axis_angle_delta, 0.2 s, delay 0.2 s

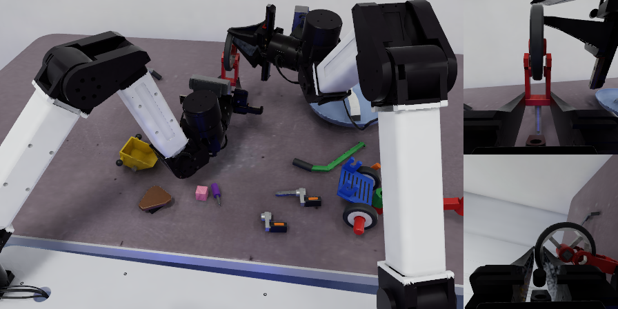R 484 4 209, 31 95 11, 21 4 -98, 12. L 484 12 101, 99 -6 12, -5 -100 -5, 34. Camera -250 -122 550, 74 13 -66, 17 -99 -1

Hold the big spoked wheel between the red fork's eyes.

right position: -0.1 0.1 -0.4; rotation: -0.28 0.44 0.86 0.2; gripper: 0.0
left gripper: 2.0
